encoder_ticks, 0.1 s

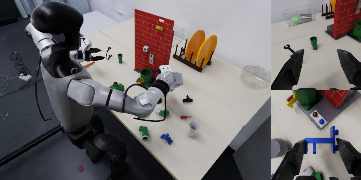R joints -64 -59 45 21 31 39 62, 358 -154 82, 25 51 -82, 88 -48 -4, 55. L joints -22 106 -80 -28 -61 -48 29, 262 229 121, 95 -19 -25, -23 -96 -14, 59. Camera -118 -534 683, 44 54 -72, 77 -64 0
1319,1377,2565,2290,2396,2497,2749,55,1793,3252,1139,1724,1358,1503,2382,59

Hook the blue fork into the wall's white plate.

1278,1404,2559,2237,2428,2550,2762,14,1793,3252,1139,1724,1358,1503,2382,60
